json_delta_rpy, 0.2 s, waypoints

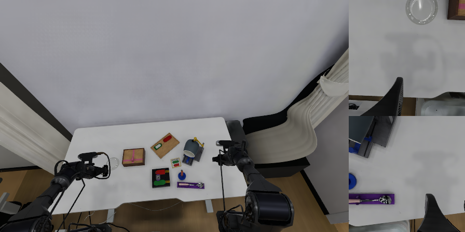R 267 -339 232, 25 -3 -97, -12 -99 0, 34. L 269 325 232, 26 2 -97, 5 -100 0, 99. Camera -44 -66 1058, 61 -4 -79, -9 -100 -2

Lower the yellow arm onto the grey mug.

{"done": true}
